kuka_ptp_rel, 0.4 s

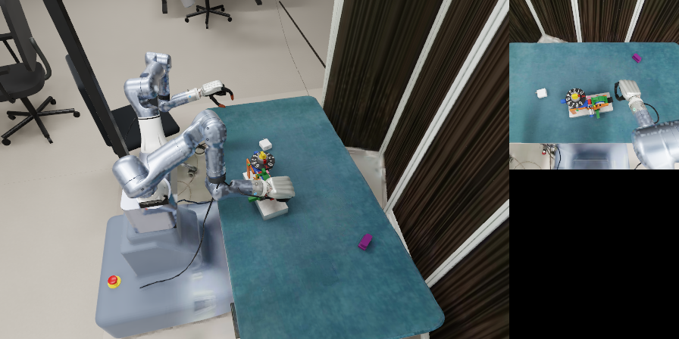R joints 115 -80 -45 -116 -5 71 31, 441 -122 191, -5 67 -74, 100 8 1, 0, tips -16 102 95, -37 108 127, -34 77 77, -48 82 64, -65 80 58. L joints -15 -68 14 -92 72 108 -5, 330 438 225, 60 -41 -69, 79 18 58, 45, tips -4 93 123, 12 128 148, 13 82 71, 32 78 72, 49 80 66. Camera 225 -829 1142, 12 65 -75, 98 -19 -1

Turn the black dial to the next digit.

R: PTP_REL {A1 -6.23, A2 -4.51, A3 0.00, A4 4.96, A5 -6.47, A6 3.37, A7 1.43}
R: GRIP(0.0)
L: GRIP(49.3)
